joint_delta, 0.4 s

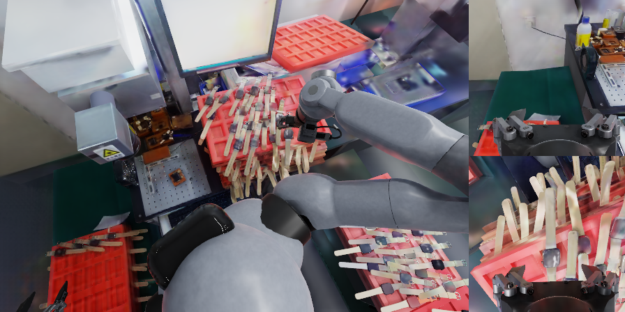R joints -23 -63 -12 138 7 31 -52, 191 -448 487, 19 -19 -96, 77 64 3, 90. L joints 134 -51 -112 -122 -52 35 51, 296 449 461, 73 -32 -60, -39 -92 2, 90. Camera 25 -31 1166, 31 -25 -92, -65 -76 -1

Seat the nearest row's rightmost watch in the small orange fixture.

R346589558501455370463461
